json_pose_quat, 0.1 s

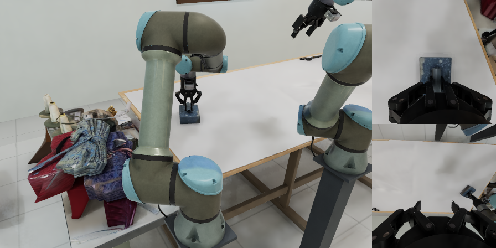R 372 -382 524, 48 1 -88, -2 100 0, 88. L 630 28 162, 0 0 -100, 42 91 0, 24. Camera -477 620 788, 77 -40 -50, -47 -88 -1
{"right": {"position": [0.372, -0.382, 0.524], "rotation": [0.245, -0.008, 0.969, 0.002], "gripper": 0.088}, "left": {"position": [0.630, 0.028, 0.162], "rotation": [0.001, 0.214, 0.977, -0.001], "gripper": 0.024}}

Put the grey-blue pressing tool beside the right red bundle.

{"left": {"position": [0.630, 0.028, 0.167], "rotation": [0.002, 0.214, 0.977, -0.002], "gripper": 0.000}}
